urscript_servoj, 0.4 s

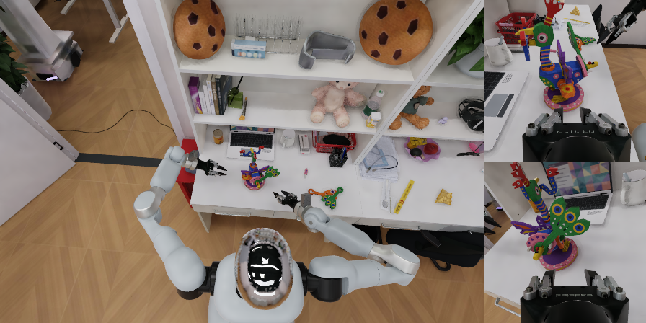R joints -40 23 -31 121 87 -11 24, 466 -140 135, 68 44 -59, 30 -90 -33, 49. L joints 0 -48 56 -45 -50 -12 75, 585 153 141, -1 -83 -55, -100 1 1, 28. Camera -86 42 1442, 49 1 -87, 0 -100 -1
servoj([-0.7038, 0.3934, -0.5410, 2.1103, 1.5248, -0.1937, 0.4173]) # right
rq_move(133) # right
servoj([-0.0070, -0.8434, 0.9704, -0.7916, -0.8788, -0.2021, 1.3102]) # left
rq_move(186) # left

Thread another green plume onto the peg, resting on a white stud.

servoj([-0.5922, 0.3027, -0.5260, 2.0064, 1.4544, -0.4332, 0.1866]) # right
rq_move(131) # right
rq_move(185) # left
